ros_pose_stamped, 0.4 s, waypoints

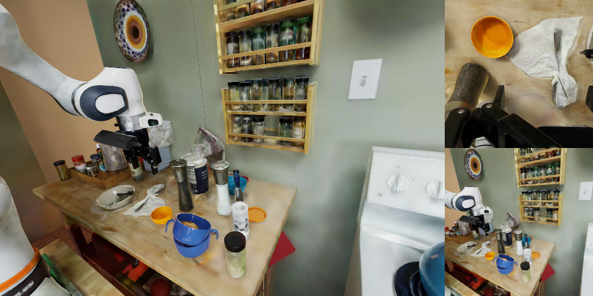R 382 42 174, 7 10 -99, -10 99 9, 87. Camera 17 -540 460, 78 53 -34, 53 -84 -8
pose: {position: {x: 0.3820, y: 0.0420, z: 0.1738}, orientation: {x: -0.047, y: 0.997, z: 0.049, w: 0.040}}
gripper: {position: 0.0872}

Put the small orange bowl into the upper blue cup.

pose: {position: {x: 0.3646, y: -0.0186, z: 0.0638}, orientation: {x: 0.044, y: 0.995, z: -0.005, w: 0.088}}
